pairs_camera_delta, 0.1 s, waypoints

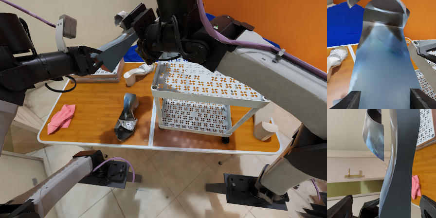R -91 -203 368, -74 -33 58, 37 52 77, 71. L -185 -158 388, 63 -45 64, 77 26 -58, 39. Camera 620, -5 -50 -86

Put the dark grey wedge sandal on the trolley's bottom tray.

R: position x=+49 y=+16 z=-12 rotation rx=-0.7 ry=+1.3 rz=-0.1 grip=+1 | L: position x=-5 y=+11 z=+11 rotation rx=+0.4 ry=-2.9 rz=+4.8 grip=-39
